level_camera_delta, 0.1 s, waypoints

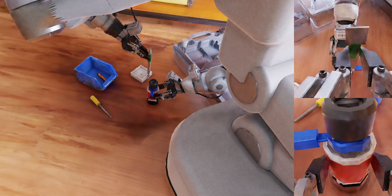R 28 812 742, -85 49 20, 23 0 97, 52. L 8 596 731, 73 67 -13, -17 -1 -99, 14. Camera 867, 0 75 66, 100 0 0

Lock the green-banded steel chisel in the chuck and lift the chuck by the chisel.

R500504500500499498459 L507512507500500498486
